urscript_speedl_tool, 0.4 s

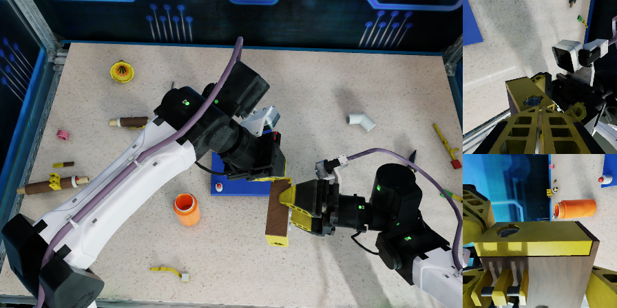R 105 633 192, -97 19 15, 18 98 -4, 76. L 84 587 237, 64 76 -11, 76 -65 -9, 0. Camera 826, 1 90 43, 100 -1 0

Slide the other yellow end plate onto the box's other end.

speedl(in_tool([0.000, -0.020, 0.000, 0.05, -0.01, -0.10]), a=5) # right
rq_move(159) # right
speedl(in_tool([-0.003, -0.029, 0.023, 0.08, -0.02, -0.05]), a=5) # left
rq_move(255) # left
